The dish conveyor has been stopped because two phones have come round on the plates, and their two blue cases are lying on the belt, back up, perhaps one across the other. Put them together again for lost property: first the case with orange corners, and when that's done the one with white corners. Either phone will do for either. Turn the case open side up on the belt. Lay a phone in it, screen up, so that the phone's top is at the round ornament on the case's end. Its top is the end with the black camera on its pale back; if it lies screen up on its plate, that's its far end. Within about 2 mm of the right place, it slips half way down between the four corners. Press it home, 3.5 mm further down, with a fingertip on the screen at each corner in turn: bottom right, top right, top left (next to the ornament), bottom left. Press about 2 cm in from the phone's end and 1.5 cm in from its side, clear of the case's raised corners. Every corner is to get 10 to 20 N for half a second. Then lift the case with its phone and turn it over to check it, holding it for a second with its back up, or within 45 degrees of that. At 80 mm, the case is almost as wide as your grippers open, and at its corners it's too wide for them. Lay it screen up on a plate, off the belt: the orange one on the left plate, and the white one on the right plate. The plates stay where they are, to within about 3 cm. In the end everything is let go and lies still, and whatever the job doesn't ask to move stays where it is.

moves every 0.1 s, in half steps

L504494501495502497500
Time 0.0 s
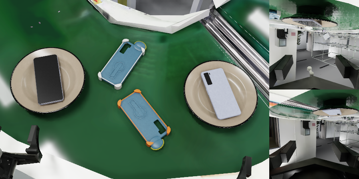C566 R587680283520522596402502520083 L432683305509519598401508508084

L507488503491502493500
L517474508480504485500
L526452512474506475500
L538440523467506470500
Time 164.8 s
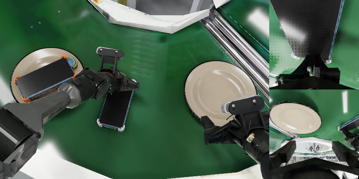C566 R561673310482574565404500473083 L497713352530584545406519528000

L479574469481494507500
L479576469481494507500
L477576469481494507500
L477574469481494507500
L477574469481494507500
L478574471481494507500
L477574469481494507500
L477574469481494507500
L477576469481494507500
L485558478481494507500
L490542485481494507500
L497524496481494507500
L505502507484494504500
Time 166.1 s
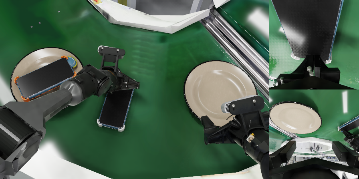C566 R561673310482574565404500473083 L497713352527587541405517527000

L505488509488494502500
L510472513492496499500
L509460505495496497500
L508450497501496492500
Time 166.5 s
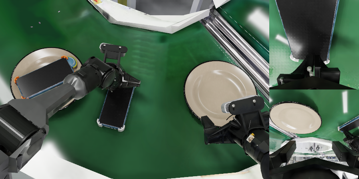C566 R561673310482574565404500473083 L495712351521592534404513525000

L504460471501498490500
L501470449500498488500
L502484441499498490500
L501492435497498490500
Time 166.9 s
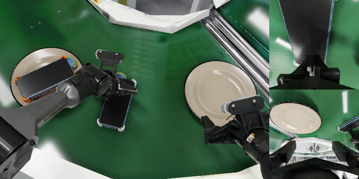C566 R561673310482574565404500473083 L493710341520593531404512525000

L500494433497496490500
L501494437497496490500
L501496437496496488500
L500500433496498488500
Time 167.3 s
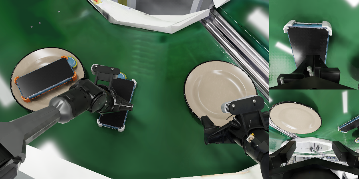C566 R561673310482574565404500473083 L489710329519595526404512525000

L505500449498498488500
L512506472500496488500
L517512491500494488500
L518522501503494490500
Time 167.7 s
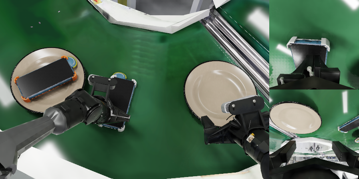C566 R561673310482574565404500473083 L488712322520595525404513526000

L517530504503494490500
L512534500503496490500
L506534497501496492500
L499536490501496494500
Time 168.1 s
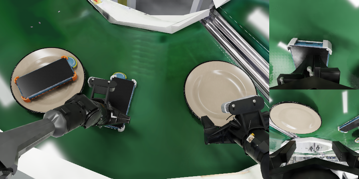C566 R561673310482574565404500473083 L489714322522594527405515526000

L494540485497496494500
L491544483495496497500
L489548479492496499500
L486552476490494501500
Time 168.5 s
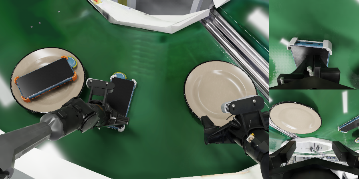C566 R561673310482574565404500473083 L489713322526592531405518527000

L482556474488494502500
L482558472488494504500
L480560471487496506500
L477562469485494506500
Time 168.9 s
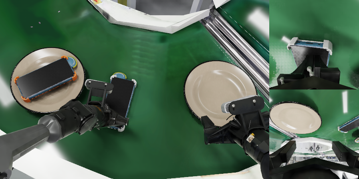C566 R561673310482574565404500473083 L489713322528590533406519527000

L479562469485496508500
L479562469483496509500
L479562469483496509500
L479562469483496509500
L479562469483494509500
L479562469483494509500
L477562469483494509500
L479562469483496509500
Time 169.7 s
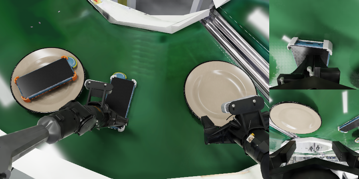C566 R561673310482574565404500473083 L489713322528590533406519527000

L479562469483496509500
L479562469483496509500
L479562469483494509500
L479562469481494509500
R494504503500502502500 L484552474481494509500
R489506506498504502500 L489542481483496509500
R469514511497506505500 L496530488481494509500
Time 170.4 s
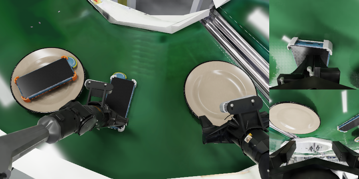C566 R560673310482574565403499474083 L489713322528590533406519527000

R454520517497508505500 L504518497483494509500
R443524522497512507500 L508508501485494506500
R437522525497514507500 L513496506490496501500
R433524528495516507500 L507476509494496499500
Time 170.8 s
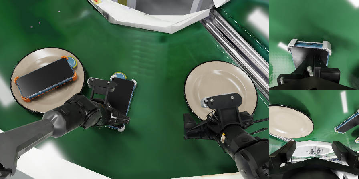C566 R549679313484577562402495481083 L488713322521594526404515525000

R429526528495516507500 L504458512499496496500
R453516521499510504500 L506462513503494493500
R453516521498510502500 L486458518509494493500
R445518522498512502500 L467454521513492494500
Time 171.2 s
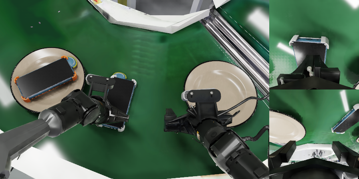C566 R539684317486579560401490489083 L486707322521594527404514525000

R445518522498512502500 L457456522515490494500
R445520522496514503500 L446460520516490496540
R445520524496514501500 L440460519516490498540
R439522525496516501500 L434456522518490497540
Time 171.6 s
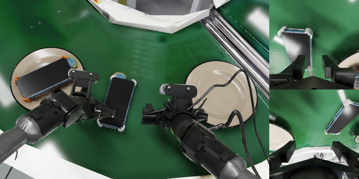C566 R526689320486580558401485497083 L476700324519592536403511522037

R460514518497512496500 L452468519514492498540
R462512518497514496500 L452468519516494498539
R460512520497514496500 L447464522516494498523
R451514523498516498500 L439458523520494499508
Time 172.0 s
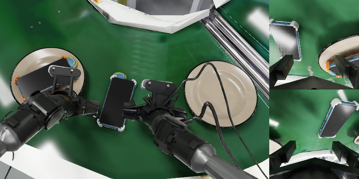C566 R515695324488582555402482505083 L466693326516589544402508519082

R468506519499514496500 L453468521516496498500
R466502519499514496500 L453468521516496500500
R463500524499514496500 L449464524516496500500
R453502525497516496500 L439458527518494499500
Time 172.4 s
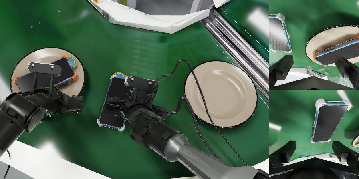C566 R504700328491584553403481513083 L456687327513585551401505516083

R468496517499514496500 L455468525516496500500
R480490513499512496500 L455468525516496498500
R488484512501512496500 L455468525518496497500
R490478512502510498500 L455464527518498497500
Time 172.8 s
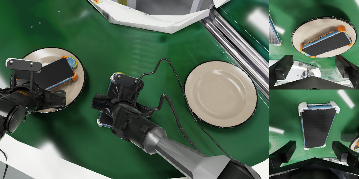C566 R496705330492586551404480519083 L445681328509581558401501513083

R495476509501510496500 L463468526516498498500
R503470506503508495500 L477476525514498496500
R513466504505506495500 L484478527513498494500
R518462501505504495500 L488478528513498494500
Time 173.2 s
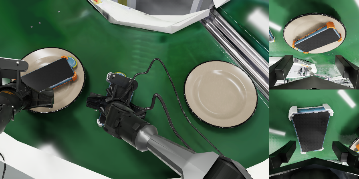C566 R493707331493586550405480523083 L439678329507579561401499512083

R521458503505502493500 L490478530513498494500
R521456503507502493500 L492480529511498494500
R521458503507502493500 L494480529511498494500
R522458501507502493500 L494478531513498494500
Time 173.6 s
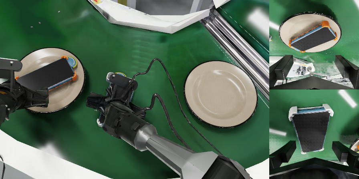C566 R493707331494587549405481524083 L436677329506578562401498512083

R518460501507500495500 L494476531513498492500
R515460504508500497500 L499476533513500492500
R515460504508500497500 L503478532513500492500
R512468502506500497500 L505478532513498492500
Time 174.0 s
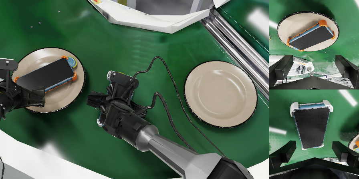C566 R494704331495586551405480523083 L435676329506578563401498512083

R510484501 L505480532513498492500
R506496501 L507482531511498492500
L507482531511498492500
R502504500 L507482531511498492500
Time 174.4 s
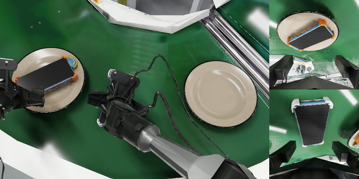C566 R495702331495585552405481523083 L435676329506578563401498512083

L509482531511498492500
L506486529511500494500
L505492523508500497500
L502494516
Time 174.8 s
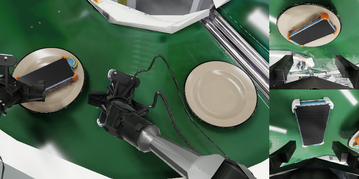C566 R495702331495585552405481523083 L435674332508575566401500511083

L501496508
hold
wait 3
R502518500498500498500
R504538499
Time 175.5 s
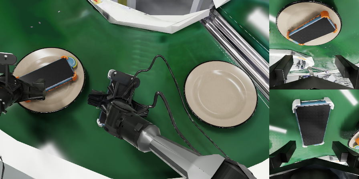C566 R495703331496585552404482523083 L435674333508574566401500511083

R504556501497502496500
R501566504
R499550504
R496542503
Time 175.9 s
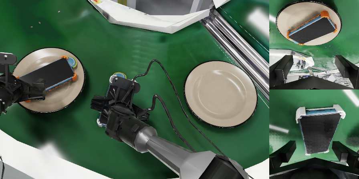C566 R497711331499586551404484524083 L435674333508574566401500511083

R494536503
R496528503
R492520501
R488512502
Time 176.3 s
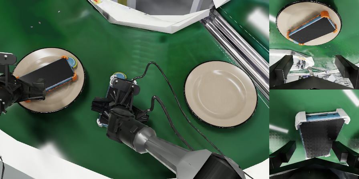C566 R497715331498586551404484523083 L435674333508574566401500511083

R482508505
R475502506
R478502503
R486506500499500492500
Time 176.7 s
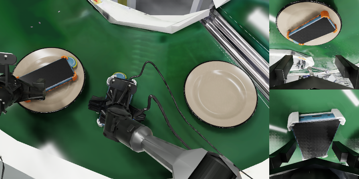C566 R494715332498586552404483523083 L435674333508574566401500511083

R492508499495502482500
R494512499492502475500
R497512496491502469500
R499510494493502479500
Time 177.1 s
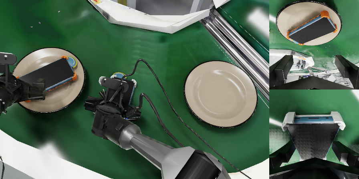C566 R493717333509586550403497523083 L436674333508574566401500511083

R499504492496502488500
R501498494
R503494493500502500500
R503494495
R501494496
R501494496
R501494496
R501494496
R501494496
R501494496
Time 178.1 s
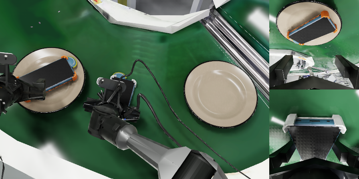C566 R493718333511586549403500522083 L436674333508574566401500511083

R501494496
R502496498
hold
hold
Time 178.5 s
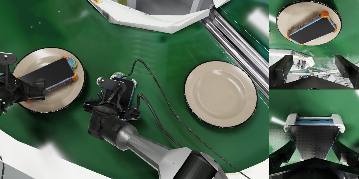C566 R493717332511586549403500523083 L436674333508574566401500511083

hold
hold
hold
R500500500500500500484
R500500500500500500484
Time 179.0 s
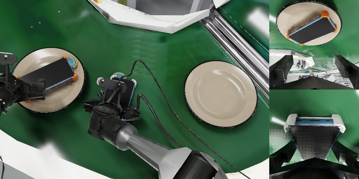C566 R493717332512586549403500523079 L436674333508574566401500511083

R500500500500500500489
R500500500500500500489
R500500500500500500489
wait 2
R494494499499500506490
R489488495500500512490
R477472491500500526490
R464458489502500540490
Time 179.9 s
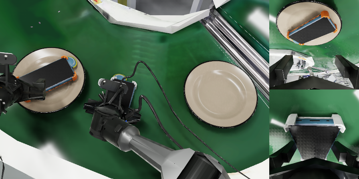C566 R493716330508588547403496524079 L436674333508574566401500511083

R452440491503500552490
R449428493504502558490
R449416497507502560490
R449408497509502561490
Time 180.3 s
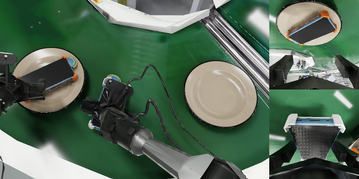C566 R488709327489588547407475527079 L436674333508574566401500511083

R449404497509502563490
R449398497509502565490
R453394497509502565490
R455388496512504567490
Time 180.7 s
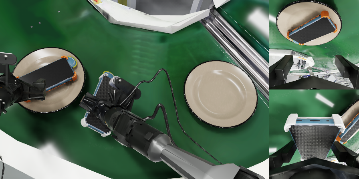C566 R484696323467580549420448530079 L436674333508574566401500511083

R459382498512504567490
R461376498514504569490
R465370499514504571490
R470364500517506572490
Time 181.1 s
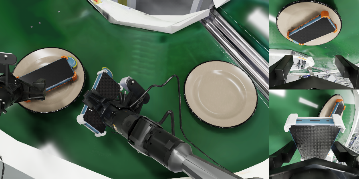C566 R483685320452570552435431533079 L436674333508574566401500511083

R478360501519506572490
R484356500519506574490
R492352499520506572490
R498350498521506574490
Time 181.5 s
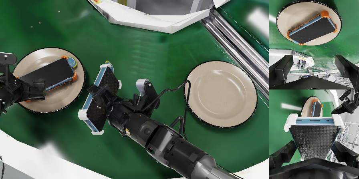C566 R484671318438553558458416533079 L436674333508574566401500511083

R506348499521508574490
R514346500523510573490
R524346501525512573490
R534344499527512575490
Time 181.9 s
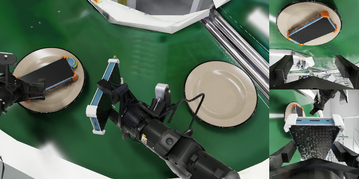C566 R489655314429531563488406533079 L436674333508574566401500511083

R544346500529514575490
R554346498529516575490
R564350497529516575490
R574352497531518574490
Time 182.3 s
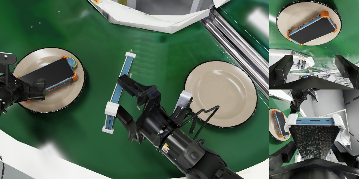C566 R498641310428507569517405527079 L436674333508574566401500511083

R584358494531520572490
R592362491531520572490
R594374490530520566490
R594386490529520562490
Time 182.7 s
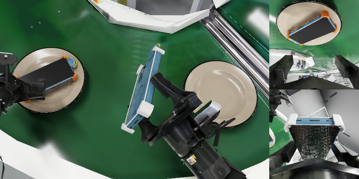C566 R510628306435484574544412519079 L436674333508574566401500511083

R580400494528520555490
R582408494528520551490
R588414491528522551490
R587420489527520549490
